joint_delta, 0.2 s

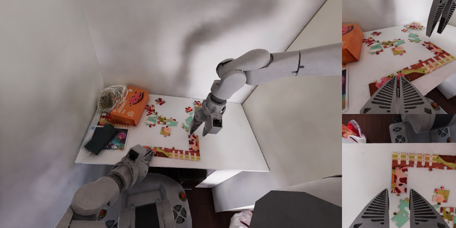R joints 71 -70 -149 -126 -23 21 57, 350 -267 69, 0 0 -100, 21 98 0, 55. L joints 102 -1 22 -141 40 35 -35, 302 -35 18, 59 -50 -64, -65 -76 0, 5. Base. Head -14 52. Camera 53 9 625, 59 -23 -77, -19 -97 15

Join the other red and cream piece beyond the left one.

R508505494500502500497499 L500500500500500500500501 B500500500
